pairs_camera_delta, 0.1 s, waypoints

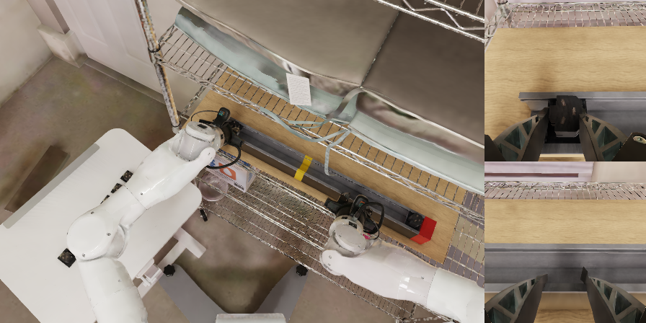R 324 113 1022, 39 -39 83, 87 46 -19, 40. L -31 -104 1114, 35 -26 90, 87 45 -20, 30. Camera 1206, 2 -43 -90

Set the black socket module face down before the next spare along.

R: position x=+0 y=+8 z=+4 rotation rx=-1.6 ry=-0.2 rz=+0.2 grip=-1 | L: position x=-35 y=-19 z=+8 rotation rx=+0.8 ry=-0.3 rz=-0.3 grip=-5
